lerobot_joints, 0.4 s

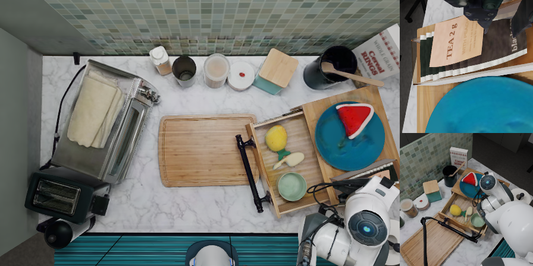R joints -27 -2 -27 -137 -45 157 -26, 335 -501 212, 8 -51 -85, -18 84 -52, 26. Camera 496 34 1071, 4 1 -100, 0 -100 -1
{"j1.pos": -27.4, "j2.pos": -2.5, "j3.pos": -26.6, "j4.pos": -136.6, "j5.pos": -45.0, "j6.pos": 156.6, "j7.pos": -26.3, "grip.pos": 29}

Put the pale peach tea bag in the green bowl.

{"j1.pos": -32.4, "j2.pos": -7.1, "j3.pos": -21.5, "j4.pos": -142.6, "j5.pos": -101.7, "j6.pos": 158.0, "j7.pos": 27.2, "grip.pos": 30}
